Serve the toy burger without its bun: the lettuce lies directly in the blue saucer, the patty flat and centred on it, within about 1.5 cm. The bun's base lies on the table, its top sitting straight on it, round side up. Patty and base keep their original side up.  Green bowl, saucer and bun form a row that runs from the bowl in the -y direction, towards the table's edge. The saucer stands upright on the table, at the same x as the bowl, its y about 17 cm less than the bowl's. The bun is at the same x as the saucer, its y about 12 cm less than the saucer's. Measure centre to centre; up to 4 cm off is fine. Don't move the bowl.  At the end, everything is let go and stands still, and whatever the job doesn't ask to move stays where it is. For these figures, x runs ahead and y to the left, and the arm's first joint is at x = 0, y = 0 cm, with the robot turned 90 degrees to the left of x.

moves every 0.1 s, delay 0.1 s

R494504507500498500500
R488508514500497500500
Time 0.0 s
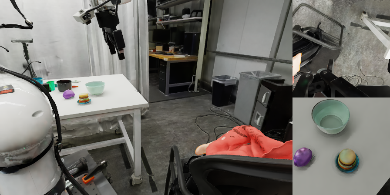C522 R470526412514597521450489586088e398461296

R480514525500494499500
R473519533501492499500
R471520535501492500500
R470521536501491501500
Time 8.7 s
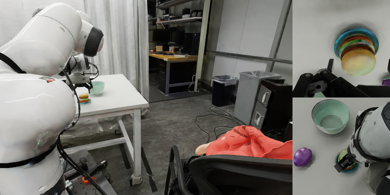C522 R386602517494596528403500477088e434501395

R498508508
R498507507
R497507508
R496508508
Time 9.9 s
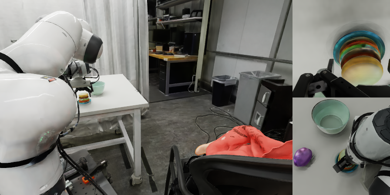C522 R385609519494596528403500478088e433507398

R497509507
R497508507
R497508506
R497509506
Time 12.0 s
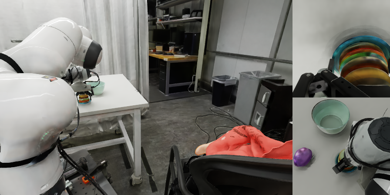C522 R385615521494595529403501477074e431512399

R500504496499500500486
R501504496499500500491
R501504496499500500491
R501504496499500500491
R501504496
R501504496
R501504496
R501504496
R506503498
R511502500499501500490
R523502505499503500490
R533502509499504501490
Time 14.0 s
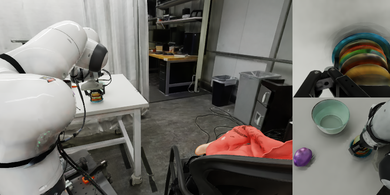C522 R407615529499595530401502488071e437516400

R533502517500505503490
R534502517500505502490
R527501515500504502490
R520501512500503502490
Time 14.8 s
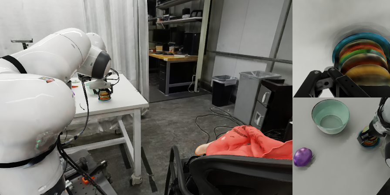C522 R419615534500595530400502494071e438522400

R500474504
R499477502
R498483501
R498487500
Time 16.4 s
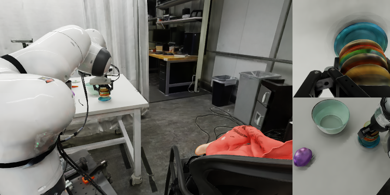C522 R419608534498595530400500494071e439519400

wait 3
R506499493
R511499484501501500490
R520499473501503500490
R526498463501504500490
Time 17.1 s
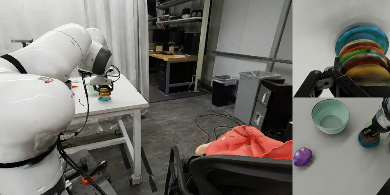C522 R422609531497595530400499494071e443514398

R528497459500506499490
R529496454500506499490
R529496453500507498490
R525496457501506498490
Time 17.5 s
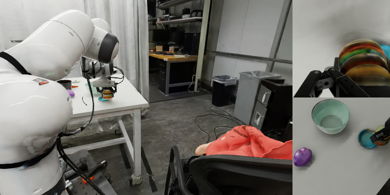C522 R429609522497596529400498498071e448504395

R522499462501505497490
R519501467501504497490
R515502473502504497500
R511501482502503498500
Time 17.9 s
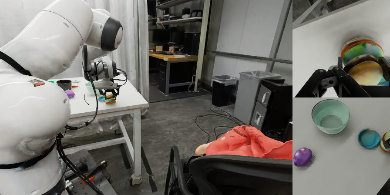C522 R436611511499596528400498501061e452496390

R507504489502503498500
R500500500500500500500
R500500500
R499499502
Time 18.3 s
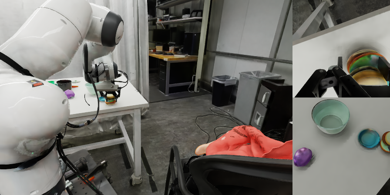C522 R437611509499596528400498502061e453494389

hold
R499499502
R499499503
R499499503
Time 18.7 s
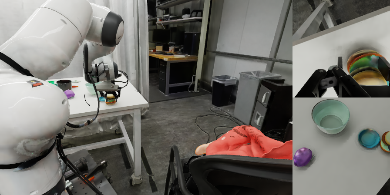C522 R437611509498596528400498502061e453494389

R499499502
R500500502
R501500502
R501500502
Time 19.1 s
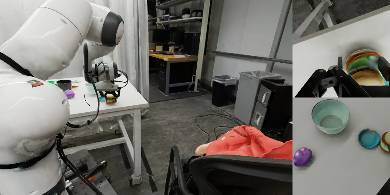C522 R436611509498596528400498501061e453494389

R501500502
R499498503500501500522
R496496504500501500522
R494494509501501500520
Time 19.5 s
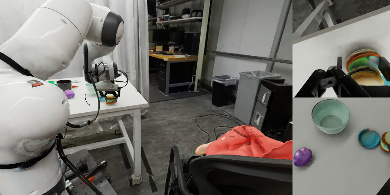C522 R436611509498596528400498501072e453494389

R492492513501501499511
R493495517
R495498519501501498500
R496502520
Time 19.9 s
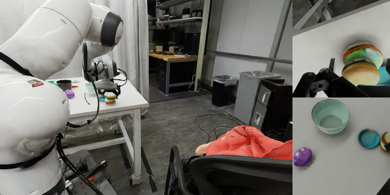C522 R434608513499595530400499500084e452494389

R498505517
R500507516
R501508515
R501507515
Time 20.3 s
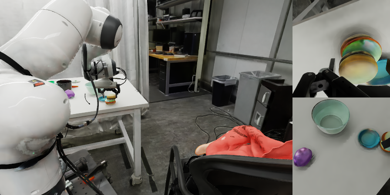C522 R434608515499595531400498501084e452496391

R501506514500500498500
R500506514
R500506514
R500506511
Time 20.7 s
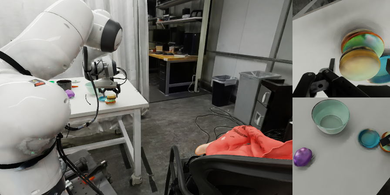C522 R434608518499595531400499501084e451498392

R500506509
R501506506
R501505505
R501505504
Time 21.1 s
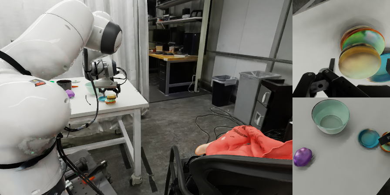C522 R434608519499595531400499501084e451500393

R501505504
R500504504
R499503503
R499502502
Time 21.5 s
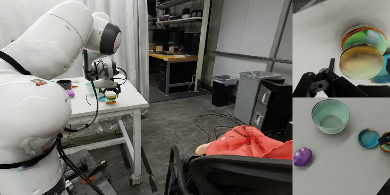C522 R434609520501595531400500501084e450501393

hold
hold
hold
hold
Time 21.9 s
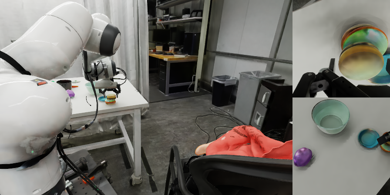C522 R434610520501595531400501501084e450501393

hold
hold
hold
hold
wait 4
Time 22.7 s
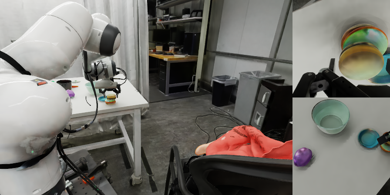C522 R434610520501595531400500501084e450501393

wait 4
R500499499500500500473
R500499499500500500473
R500499499500500500475
R500499499500500500485
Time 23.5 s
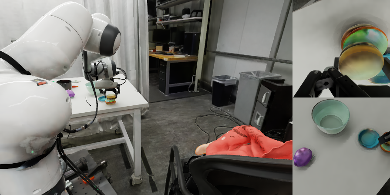C522 R434610520501595531400500501065e450501393

R500499499500500500492
R500499499500500500492
R500499499500500500492
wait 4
R499496498
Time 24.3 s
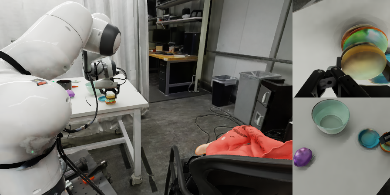C522 R434610520501595530400500501065e450501393

R498493497
R496493495
R494495494
R494497493
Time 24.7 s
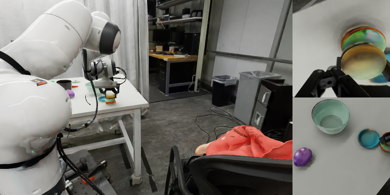C522 R434608519501595530400501500065e450499393

R494500494
R496502496
R497502499
R498501501502502501490
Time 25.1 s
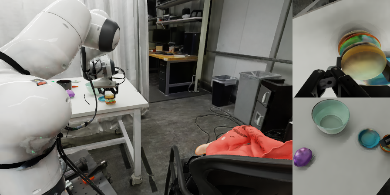C522 R432609517501596529400501499065e449498392

R499500503502502501490
R499499504503502501490
R499499504503502501490
R499499504503502501490
